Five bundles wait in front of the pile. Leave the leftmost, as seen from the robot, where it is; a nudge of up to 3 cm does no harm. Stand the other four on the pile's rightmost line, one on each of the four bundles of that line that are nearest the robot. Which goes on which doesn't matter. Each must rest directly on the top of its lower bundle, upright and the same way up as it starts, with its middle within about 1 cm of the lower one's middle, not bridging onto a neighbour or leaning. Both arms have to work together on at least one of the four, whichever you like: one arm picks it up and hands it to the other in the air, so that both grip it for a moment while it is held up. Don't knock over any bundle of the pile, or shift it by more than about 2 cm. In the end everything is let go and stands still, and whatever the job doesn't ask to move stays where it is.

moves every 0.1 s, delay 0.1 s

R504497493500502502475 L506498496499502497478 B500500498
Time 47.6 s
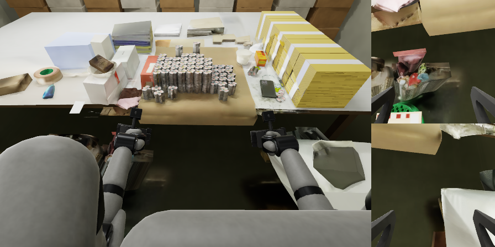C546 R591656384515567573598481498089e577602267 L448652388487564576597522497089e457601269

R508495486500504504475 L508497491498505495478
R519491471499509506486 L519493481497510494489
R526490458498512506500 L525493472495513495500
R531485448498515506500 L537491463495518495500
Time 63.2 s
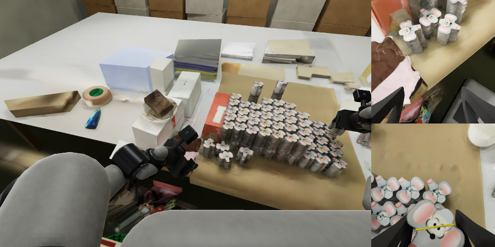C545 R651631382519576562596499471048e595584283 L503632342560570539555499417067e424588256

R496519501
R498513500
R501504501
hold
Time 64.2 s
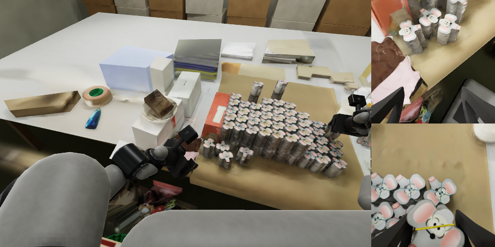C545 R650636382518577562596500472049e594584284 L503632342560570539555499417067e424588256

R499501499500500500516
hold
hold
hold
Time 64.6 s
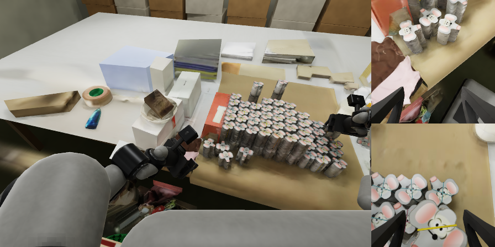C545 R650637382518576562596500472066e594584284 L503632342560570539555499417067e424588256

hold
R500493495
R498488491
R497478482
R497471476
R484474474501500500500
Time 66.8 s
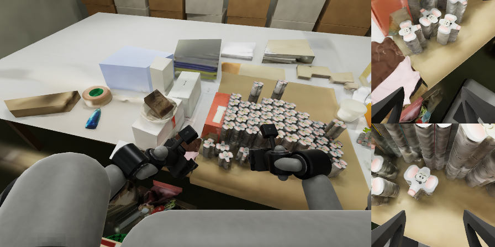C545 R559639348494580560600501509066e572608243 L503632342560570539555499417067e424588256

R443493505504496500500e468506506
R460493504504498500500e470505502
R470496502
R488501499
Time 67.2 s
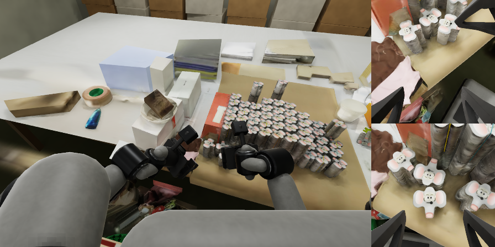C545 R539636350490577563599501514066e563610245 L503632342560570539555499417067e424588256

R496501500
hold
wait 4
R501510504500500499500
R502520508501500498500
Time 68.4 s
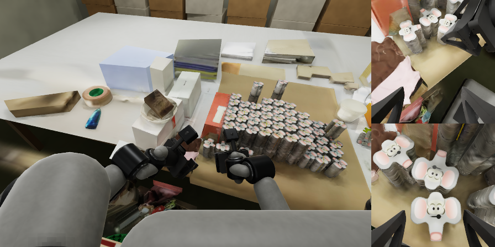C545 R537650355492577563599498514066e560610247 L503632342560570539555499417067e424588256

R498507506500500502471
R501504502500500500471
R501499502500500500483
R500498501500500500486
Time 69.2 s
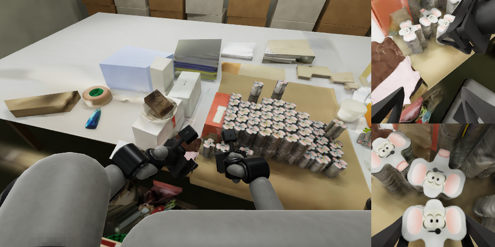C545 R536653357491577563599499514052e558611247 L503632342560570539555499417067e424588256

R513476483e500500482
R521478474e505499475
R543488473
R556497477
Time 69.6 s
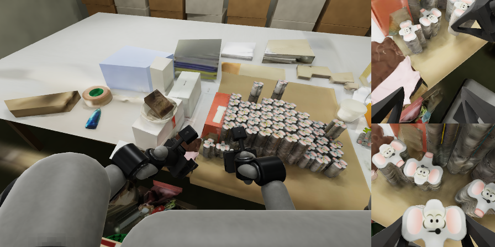C545 R543643351491576565599500514052e561610241 L503632342560570539555499417067e424588256

R565500482
R561498486
R567491493500500498490
R564486496500501499490
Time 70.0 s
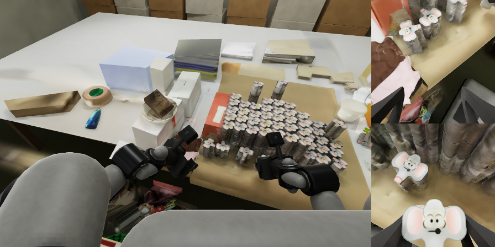C545 R571642345493577564599499513052e577606234 L503632342560570539555499417067e424588256

R560485497499502501490
R562484498499502501490
R562483500499503501490e527485504
R563479505500503500490
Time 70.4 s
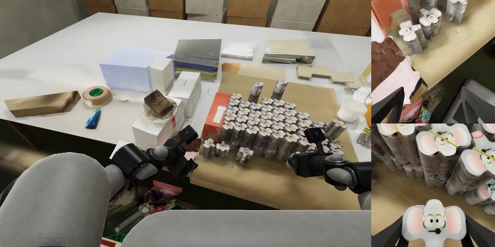C545 R598636343495577563600499508052e586601233 L503632342560570539555499417067e424588256

R564482514501503500490
R563485521501504500490
R561491529501504500490
R561492535502503499490
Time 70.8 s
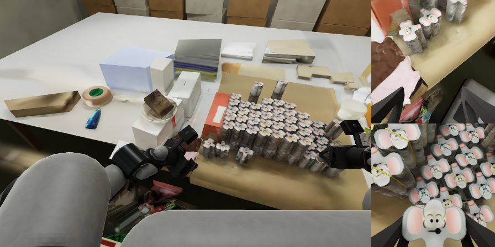C545 R624632348499578563600500502052e596595240 L503632342560570539555499417067e424588256

R553496540501502499490
R544498541500502500490
R528495536
R518492530
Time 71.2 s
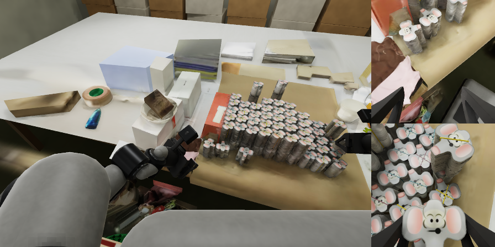C545 R645633361502578563600500497052e604587255 L503632342560570539555499417067e424588256

R505494518
R501497506
hold
hold
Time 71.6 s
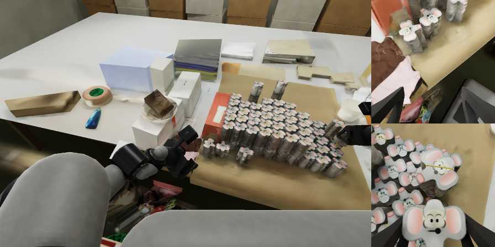C545 R648632367502577564600500497052e606584262 L503632342560570539555499417067e424588256

R499505503500501500490
R499509506500502500490
R499512507
R499513505501501500490
R501510503
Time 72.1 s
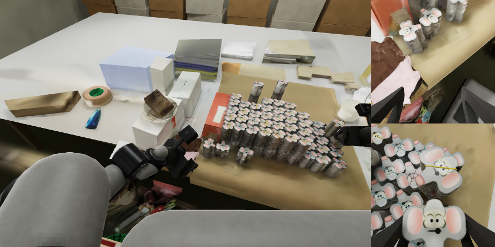C545 R648636368503577564600500495052e605585264 L503632342560570539555499417067e424588256

R500508502
R499503502
R500500502
R500499502
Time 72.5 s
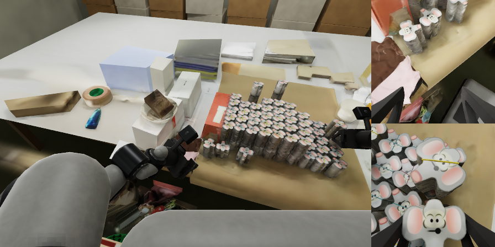C545 R648639368503577564600501495052e604586264 L503632342560570539555499417067e424588256

R500499502
R500499502
R500499502
R500499501500500500522
R500500501500501500522
R500500500500501500517
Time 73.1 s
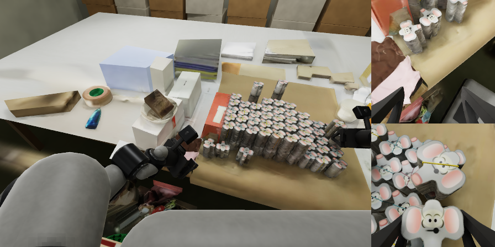C545 R648638369503577564600500495063e604585265 L503632342560570539555499417067e424588256

R499502499
hold
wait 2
R500494495
R500488491
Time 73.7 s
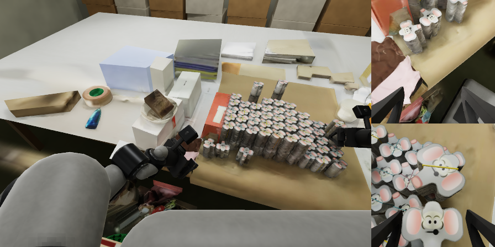C545 R647638369504576564600500494072e604586264 L503632342560570539555499417067e424588256

R500477483
R500470478
R489476475
R478486474499498501500
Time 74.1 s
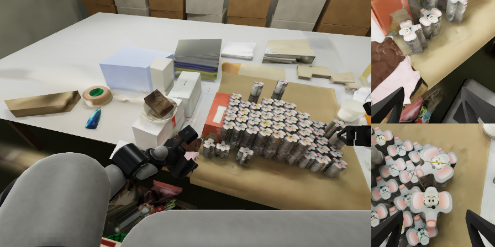C545 R647628363505576565600499493072e604587257 L503632342560570539555499417067e424588256

R459496469498497501496
R448499465498498501500
R438504467498498502500
R438510468498498502500
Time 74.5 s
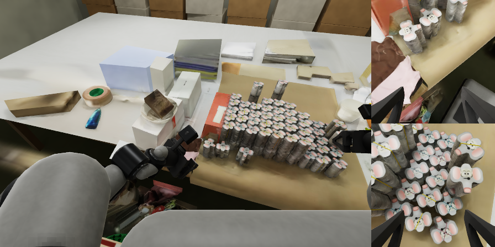C545 R630624352503577564600498497068e599593246 L503632342560570539555499417067e424588256

R436513477
R436516483498499501500
R431519494498497502500
R435518501498498501500
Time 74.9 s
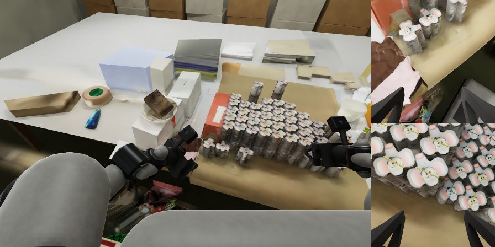C545 R604629345501578562600499500068e588601238 L503632342560570539555499417067e424588256

R436515508499498500500e481511509
R436512512499498500500e481510514
R437506516501497500500
R437505517
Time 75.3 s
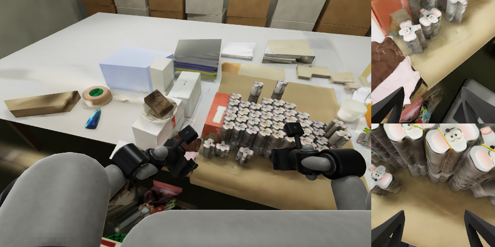C545 R577636347498580560600500504068e579606241 L503632342560570539555499417067e424588256

R438505514502500500500
R436501513503499501500
R441499511504500501500e457507508
R446499510504500501500e455506506
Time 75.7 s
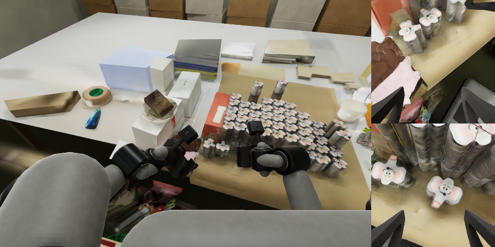C545 R551638352498579562600499506068e566609247 L503632342560570539555499417067e424588256

R458500507502500502500
R471503502
R490502501
R496500501
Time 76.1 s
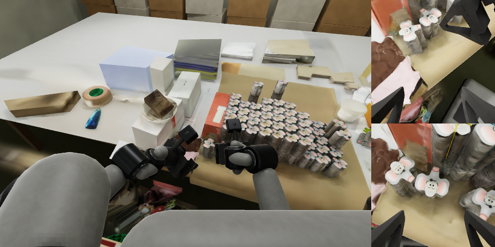C545 R536638355497577564600499506068e555611249 L503632342560570539555499417067e424588256

hold
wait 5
R500510505501501500500
R500519510
R500531514
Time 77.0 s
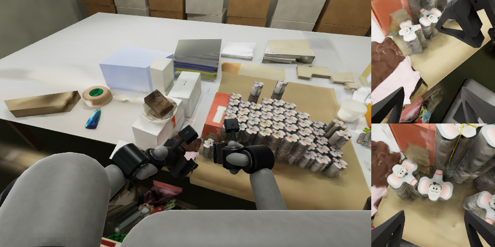C545 R535640356497576564600500505068e553611250 L503632342560570539555499417067e424588256

R501535519e486500508 Le493491506
R503524519e482500509 Le492489508
R499510516
R499503514 L498502502
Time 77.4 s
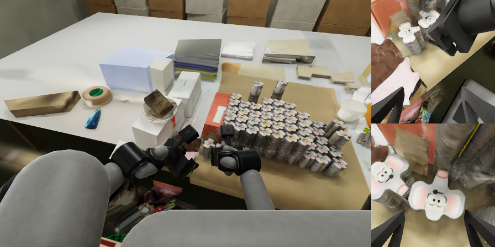C545 R535652362497577564600499505068e550611252 L504631342560570539555499416067e422586257

R502501509e496499507 Le495493505
R502497512e496499508 Le494490506
R501498508501501501470
R502498505501501501470
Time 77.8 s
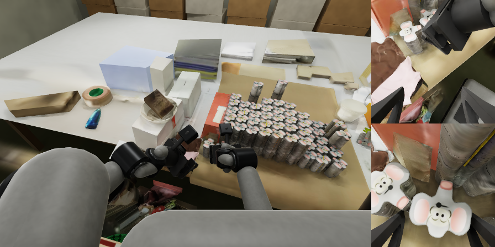C545 R534654365497577564600500505062e548610255 L503632342559570539555500416067e421585258

R502498503501500501482
R502498502500500500486
R502498502500500500486
R502498502500500500486
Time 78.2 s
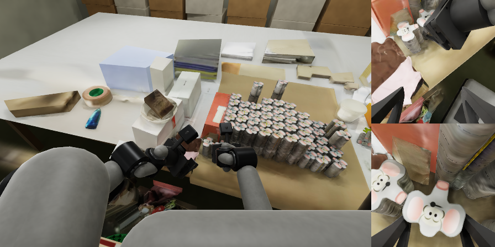C545 R534653365497577564600500505053e548610255 L503632342559570539555500417067e421584259

R498497498
R497498498e504500499 Le498497501
R493498494
R496491489
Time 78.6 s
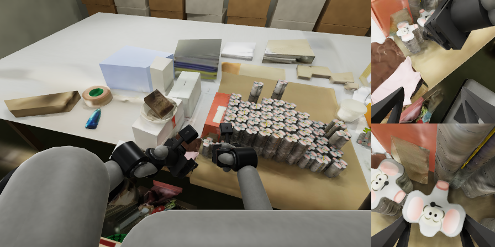C545 R535654365498577564600500504053e548610254 L503632342559570539555500417067e421584259

R498484486
R510485470500499501490 Le494489507
R518489455499498501490 Le492487509
R533500448498497500490e518499447 L497499501
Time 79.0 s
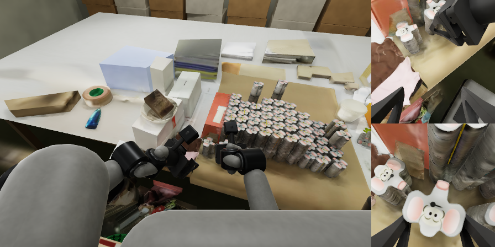C545 R538646358498575566600500504053e551611248 L504632342560570538555499416067e420582260

R545508451498496500490e522495448 L499499501
R561508465498498498490 L501499499
R561505479498497500490 Le494487508
R563496494 Le493484510
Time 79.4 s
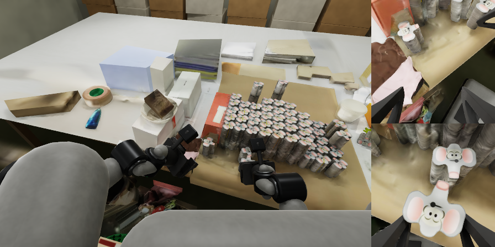C545 R557648342495577564600501508053e561609231 L503632342560570539555499417067e419580262

R565491501 L497500502
R561484504501497500490 L507499504
R560481502501497500490 L518499504
R559476496500497500490 L536500508498497501500e524517524
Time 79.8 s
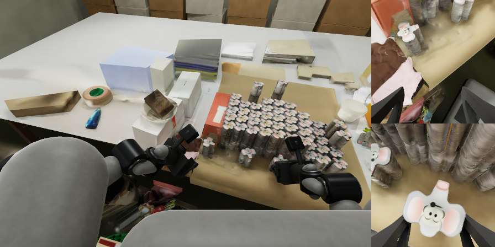C545 R585644341494577564600500509053e576605229 L504632343559571539555500416067e420579265

R556472493500496501490e533482496 L547499514498494502500e537525532
R558475496500496500490e535479500 L560499518497491503500
R560481499499496500490 L567499519496489504500
R560489509499495501490 L575501516495489504500
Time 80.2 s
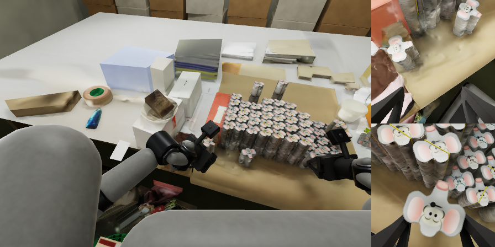C545 R610634339492576564599500513053e589598230 L521634348550576542565499424067e437590274

R562491520500495500490 L575501517496489504500e599529517
R556496527500496499490 L568502515496491503500e590517510
R550497532500497499490 L564505509496494501500
R529500529500497500490 L546504507498497501500
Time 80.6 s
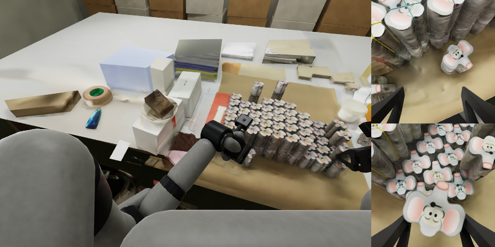C545 R635632346488577563598500517053e601591238 L546637356538582543576499435067e471601280

R517500523 L533502506
R505499514 L519497504e517498500
R501500505 L509498500e509500497
L508497496
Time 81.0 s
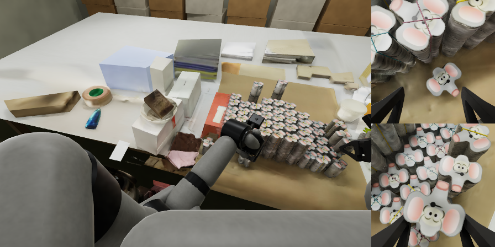C545 R642632353487576563598500519053e605587247 L554640358535583543578500438067e483600282

L506496497
L506496498
L506496498
L505497498
L502498499
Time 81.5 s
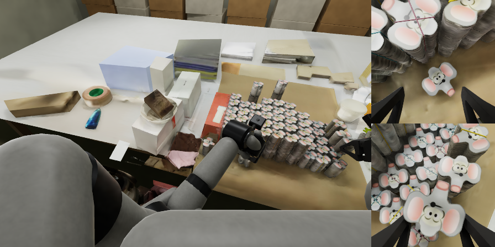C545 R642632353487576563598500519053e606587247 L556640357536583543578499437067e484600281

hold
hold
hold
hold
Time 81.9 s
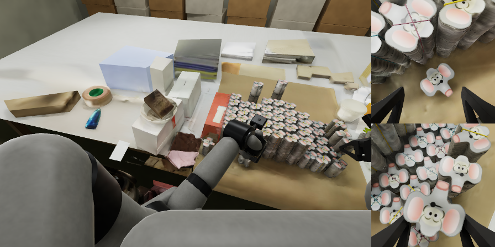C545 R642632353487577563598500519053e606587247 L556639357536583543577499437067e484600281

hold
R500503503500497500490
R500506505500495499490
R501510505500495499490
R501511505501496500490 Le508503492
R501510503 Le510504491
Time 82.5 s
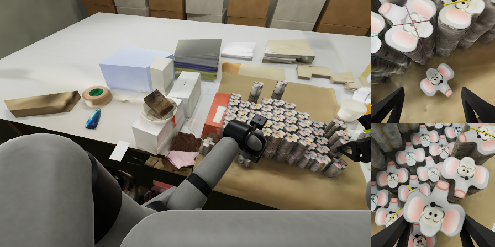C545 R641636355484577562597500525053e607586248 L556639358535583543577500436067e484600281

R500507501 L502501498
R500502501 L505507501
L508513504500502500500
L510522508
